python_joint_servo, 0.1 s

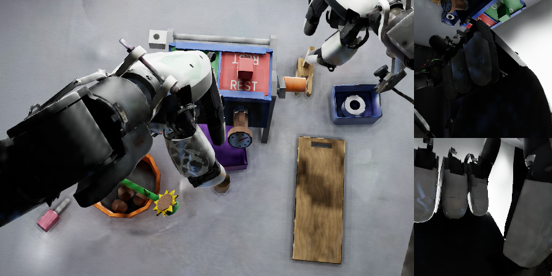R joints -20 -89 119 69 -18 -106, 615 -94 105, -18 81 -56, -98 -14 11, 30, tips 44 101 68, 46 45 74, 27 74 5, 40 74 -9, 51 73 -27. L joints -19 -67 51 23 73 -7, 381 32 284, -22 -87 -44, 89 0 -45, 37, tips 35 -104 70, 35 -41 72, 12 -75 5, 24 -76 -10, 38 -78 -26. Camera 229 24 890, 27 3 -96, 11 -99 0
right.servo_j([-0.352, -1.562, 2.073, 1.201, -0.311, -1.843])
right.gripper.move(0.030)
right.move_thumb(0.044, 0.101, 0.068)
right.move_index(0.046, 0.045, 0.074)
right.move_middle(0.027, 0.074, 0.005)
right.move_ring(0.040, 0.074, -0.009)
right.move_little(0.051, 0.073, -0.027)
left.servo_j([-0.328, -1.166, 0.898, 0.406, 1.272, -0.125])
left.gripper.move(0.037)
left.move_thumb(0.035, -0.104, 0.070)
left.move_index(0.035, -0.041, 0.072)
left.move_middle(0.012, -0.075, 0.005)
left.move_ring(0.024, -0.076, -0.010)
left.move_little(0.038, -0.078, -0.026)

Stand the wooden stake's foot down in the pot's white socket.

right.servo_j([-0.362, -1.562, 2.069, 1.229, -0.303, -1.861])
right.gripper.move(0.027)
right.move_index(0.046, 0.044, 0.074)
left.servo_j([-0.328, -1.166, 0.898, 0.405, 1.272, -0.125])
left.gripper.move(0.044)
left.move_index(0.035, -0.042, 0.072)
